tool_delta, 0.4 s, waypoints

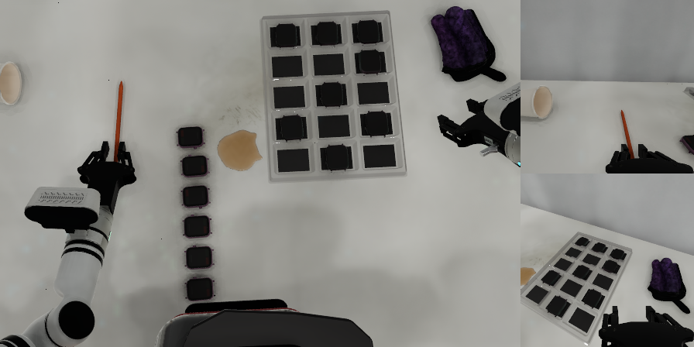R 300 904 304, -30 79 54, 88 0 48, 45. L -243 1012 280, 1 53 85, 100 0 -1, 21. Camera 1033, 0 97 23, 100 0 0

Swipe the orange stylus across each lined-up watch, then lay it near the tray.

R500500500500500500499 L493502517499500501479
